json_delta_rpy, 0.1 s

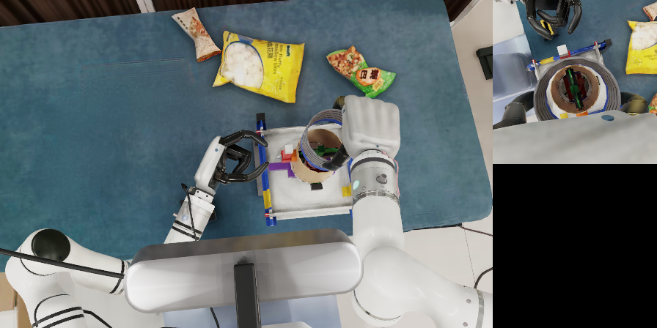R 381 -172 445, 10 34 -94, 95 -30 0, 91, tips -2 78 138, -10 159 146, -18 69 92, -34 75 80, -50 77 69. L 386 -63 364, -4 -94 34, 100 -4 1, 29, tips -1 97 119, 17 124 146, 21 69 88, 37 74 78, 53 78 69. Camera 199 -6 1119, 22 -3 -97, -11 -99 0

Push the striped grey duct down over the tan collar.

{"right": {"position": {"x": 0.5, "y": 0.7, "z": -3.2}, "rotation": {"roll": 0.1, "pitch": -0.1, "yaw": 0.0}, "grip": 0.43}, "left": {"grip": 0.27}}
